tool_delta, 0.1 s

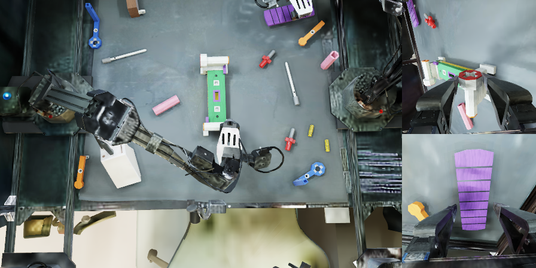R 283 996 598, 0 100 2, -25 -1 97, 62. L 78 968 198, 18 69 70, 1 71 -70, 38. Camera 1039, -1 98 18, 100 1 0

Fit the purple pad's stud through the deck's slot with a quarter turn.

R500499507500500500501 L499501502500499500462
